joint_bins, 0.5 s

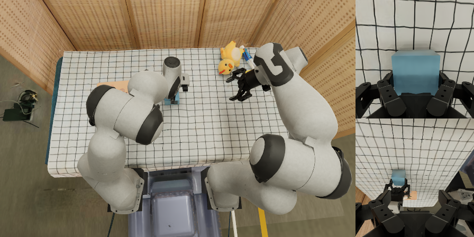R joints 4 -14 -25 -141 32 108 6, 394 -265 263, -5 65 -76, -100 -7 0, 85. L joints -43 23 14 -130 -10 149 21, 466 7 50, -3 2 -100, -100 -6 3, 69. Camera -47 2 1170, 32 -2 -95, -2 -100 1

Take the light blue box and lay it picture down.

127 128 129 128 128 128 128 255 127 123 129 128 130 123 126 255
